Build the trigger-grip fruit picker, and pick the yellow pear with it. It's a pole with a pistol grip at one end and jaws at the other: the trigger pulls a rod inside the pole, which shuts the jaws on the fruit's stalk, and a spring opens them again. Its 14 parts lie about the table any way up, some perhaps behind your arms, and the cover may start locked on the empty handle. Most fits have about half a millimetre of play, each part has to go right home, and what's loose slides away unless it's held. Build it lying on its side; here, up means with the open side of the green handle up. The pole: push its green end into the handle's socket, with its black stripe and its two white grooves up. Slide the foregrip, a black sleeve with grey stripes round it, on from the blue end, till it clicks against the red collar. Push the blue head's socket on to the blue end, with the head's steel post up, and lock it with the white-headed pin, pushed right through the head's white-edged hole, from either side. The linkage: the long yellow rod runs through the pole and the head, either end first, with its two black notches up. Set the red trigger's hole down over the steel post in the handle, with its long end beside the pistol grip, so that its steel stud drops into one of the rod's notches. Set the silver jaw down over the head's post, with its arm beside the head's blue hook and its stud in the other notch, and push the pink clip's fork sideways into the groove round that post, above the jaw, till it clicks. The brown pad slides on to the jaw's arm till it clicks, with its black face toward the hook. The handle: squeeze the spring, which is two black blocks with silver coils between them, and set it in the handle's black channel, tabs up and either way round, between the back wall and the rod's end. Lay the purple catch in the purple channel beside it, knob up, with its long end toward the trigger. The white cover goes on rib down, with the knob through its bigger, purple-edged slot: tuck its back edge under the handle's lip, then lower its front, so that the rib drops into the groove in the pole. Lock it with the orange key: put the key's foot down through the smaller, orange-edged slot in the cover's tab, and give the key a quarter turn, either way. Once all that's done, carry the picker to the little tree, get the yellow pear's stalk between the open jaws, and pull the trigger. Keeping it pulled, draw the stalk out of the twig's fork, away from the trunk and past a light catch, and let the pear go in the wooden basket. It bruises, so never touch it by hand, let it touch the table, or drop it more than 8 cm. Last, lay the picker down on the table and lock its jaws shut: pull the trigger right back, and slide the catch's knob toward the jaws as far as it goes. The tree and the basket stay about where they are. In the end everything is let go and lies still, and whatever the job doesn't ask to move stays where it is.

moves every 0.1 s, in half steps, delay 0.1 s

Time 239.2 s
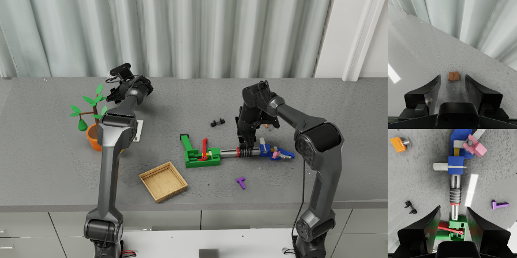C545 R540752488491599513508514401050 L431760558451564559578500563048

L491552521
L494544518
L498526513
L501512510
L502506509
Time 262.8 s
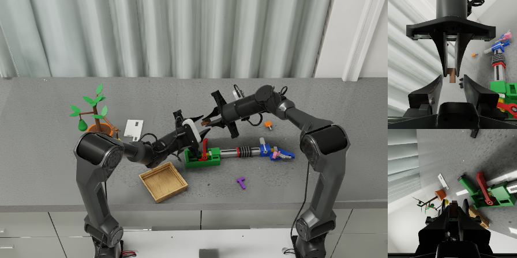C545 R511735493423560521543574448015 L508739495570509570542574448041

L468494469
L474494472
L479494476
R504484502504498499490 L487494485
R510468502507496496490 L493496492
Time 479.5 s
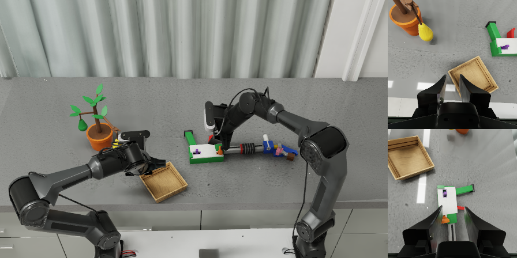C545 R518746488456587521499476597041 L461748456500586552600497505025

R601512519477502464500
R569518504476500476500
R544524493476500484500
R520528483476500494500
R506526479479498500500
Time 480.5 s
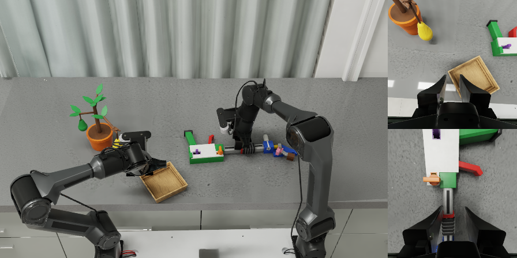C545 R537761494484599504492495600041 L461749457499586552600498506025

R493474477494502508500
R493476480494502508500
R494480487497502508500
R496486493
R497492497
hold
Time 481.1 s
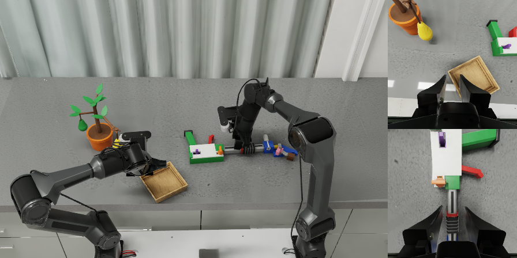C545 R536758492481598502494497600041 L461749457499586552600498506025

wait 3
R497518500497498497500
R494532500495496497500
R493548498495496497500
R492560497495496497500
R492558499
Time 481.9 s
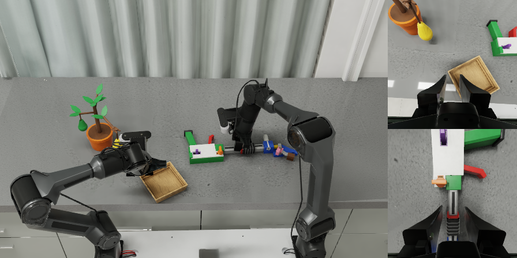C545 R536761492482598500493499600041 L461749457499586552600498506025

R492548499
R492532499
R493522498
R494516500
R496516498
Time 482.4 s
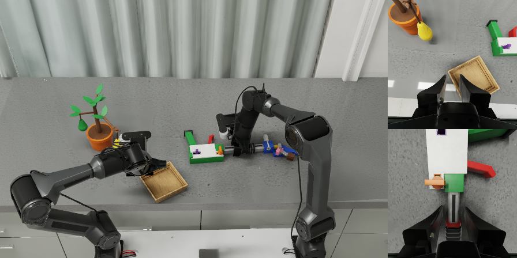C545 R536766492482598499492499600041 L461749457499586552600498506025

R495516497
R495514497
R496512498
R499506498
hold
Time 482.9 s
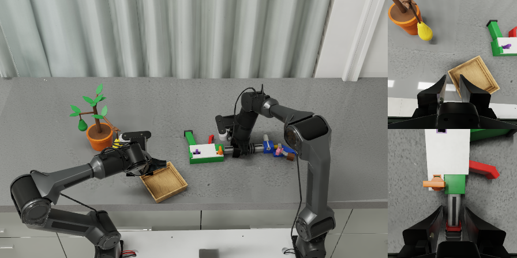C545 R535767492482598498492500600041 L461749457499586552600498506025

hold
hold
hold
R500500500499500498460
R500500500499500498460
R500500500500500500473
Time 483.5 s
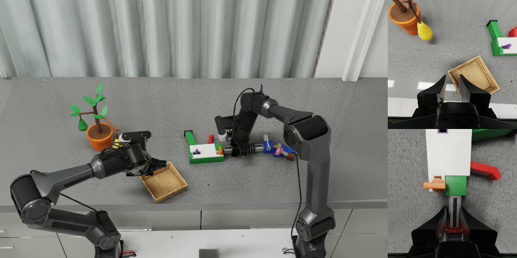C545 R535768491482598498491500600023 L461749457499586552600498506025

R500500503500500500480
R501500502500500500480
R500500500500500500480
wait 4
R500478500500504500490
R502454499499508498490
R503444497497536497490
R507438499498562494490
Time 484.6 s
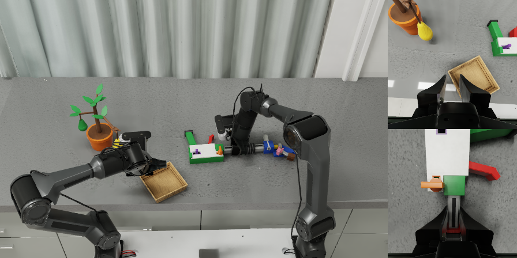C545 R535767491483598497494502600020 L461749457499586552600498506025

R508440503500582494490
R510440505503590495490
R511444506507594496490
R511446506509594498490
R509450508511596498490
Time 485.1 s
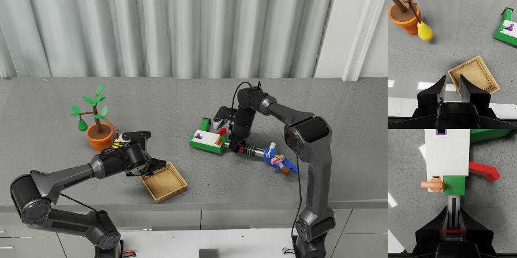C545 R536762490490599500549506587020 L461749457499586552600498506025

R512454508511594498490
R513460510511594498490
R513466510513594500490
R513470512513594500490
R513472512516592500490
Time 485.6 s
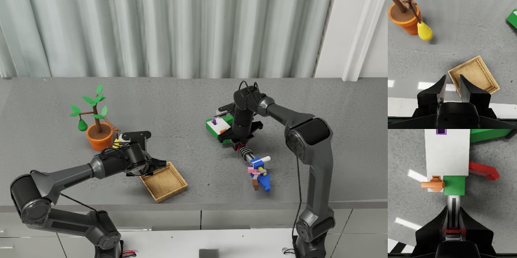C545 R537760489497600505593501538020 L461749457499586552600498506025

R515476514516586500490
R515480514517582498490
R515484514517572498490
R515488514517566498490
R514496517517556498490
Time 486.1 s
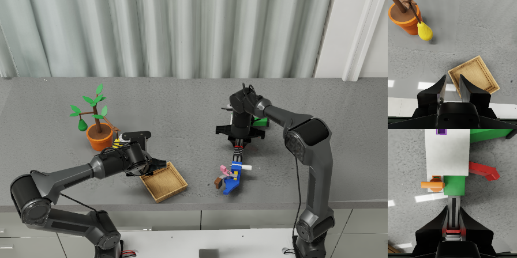C545 R538760489503600508598498479020 L461749457499586552600498506025

R511502519517548498490
R510510521516530497490
R508516519514514498490
R508504519513502497490
R508492519513498497490
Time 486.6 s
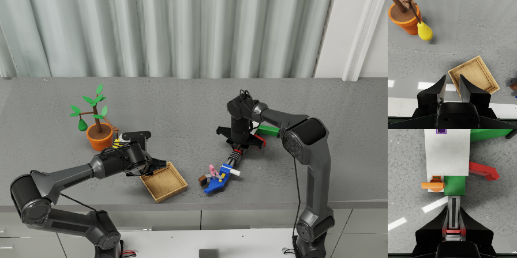C545 R539765489507599510589498454020 L461749457499586552600498506025

R509486516510498497490
R509486516510498497490
R507486515510498497490
R507486515510498497490
R506486513509500498490
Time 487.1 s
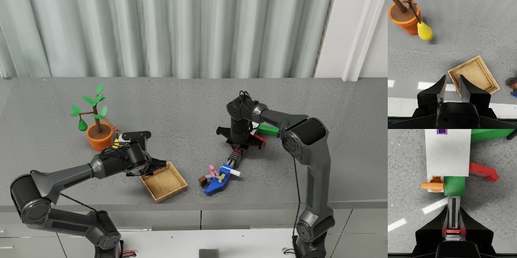C545 R539766490508599512589498455020 L461749457499586552600498506025

R505488509507500499490
R502488506
R501490504
R500490503
R500492503
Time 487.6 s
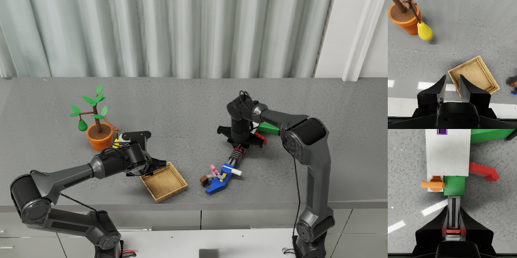C545 R540765491509599514589498455020 L461749457499586552600498506025

R498496501
hold
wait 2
R501506502
R503514503
R503520503
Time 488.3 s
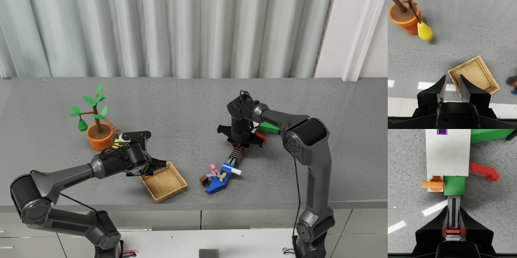C545 R540765492508599515589499455020 L461749457499586552600498506025

R503524503
R504520502
R504516502
R503514500
R503512500
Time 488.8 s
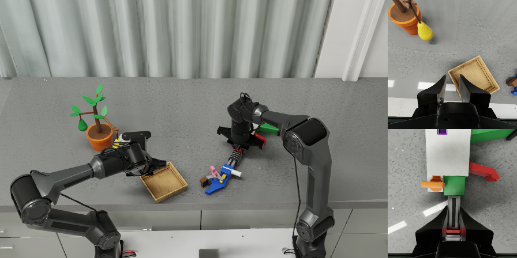C545 R540767492507598516589501455020 L461749457499586552600498506025

R503512500
R503510500
R503508500
R503506500
R503506500
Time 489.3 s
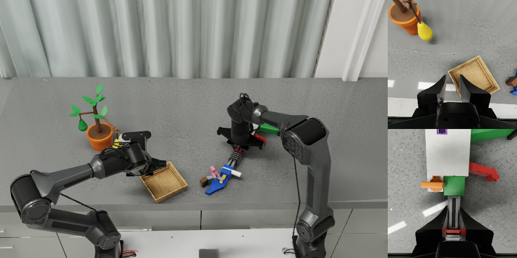C545 R540767492508598516589500455020 L461749457499586552600498506025

R502504499
hold
hold
R502502499498500501521 L500500500500500500516
R500500500500500500521 L500500500500500500516
R499500498500500500516 L500500500500500500508
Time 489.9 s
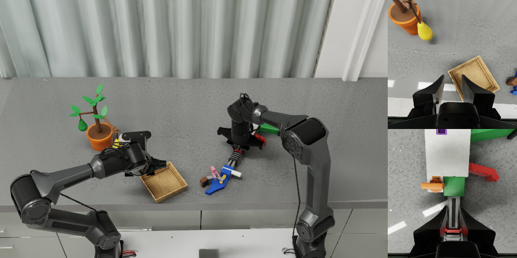C545 R540768492508598516589500455031 L461749457499586552600498506036

R497500497
R496480495 L519492510502504499500
R496460493 L538484520502508499500
R522438492 L567470535506514498500
R549426487 L591458548509520495500
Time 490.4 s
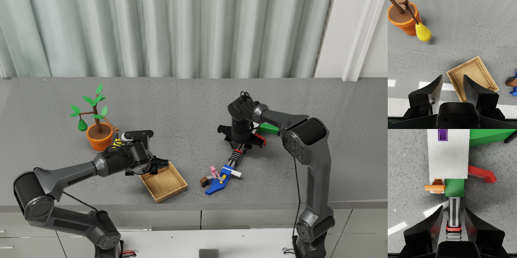C545 R540765493508598517589501454040 L464748458498586551600499505041

R584426481501498502500 L616452558510524494500
R607430474503498503500 L631450567510528494500
R621442460504496502500 L642456568512530492500
R623452450503496500500 L645458568513532491500
R614464442502496499500 L647466564513532491500
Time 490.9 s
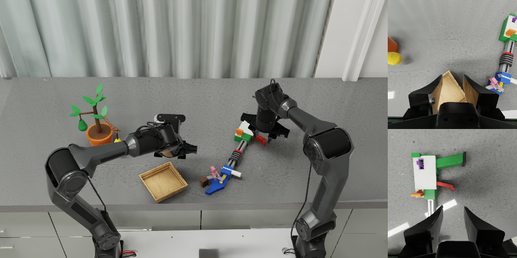C545 R560749489506598521589505454040 L487743470505585553599501490041

R601472440502496499500 L647468561514532488500
R580484442502494499500 L647474558514530488500
R565490447502494499500 L648478555515530487500
R547498457 L638486547515530484500
R535504464499496498500 L627490541515528484500
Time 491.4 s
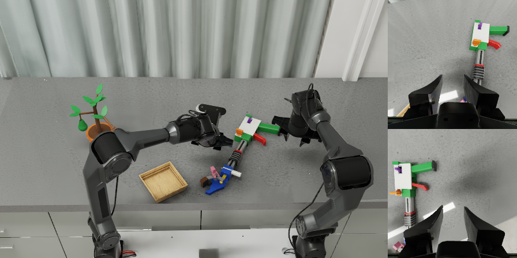C545 R580741478507596527589506455040 L516747483514583554596504471041

R517510480 L610492532514524483500
R503512492 L597490527514522483500
R497514500494496502500 L579486522513518481500
R497514503494496502500 L567478516513516478500
R495514504494498502500 L546456511511510480500
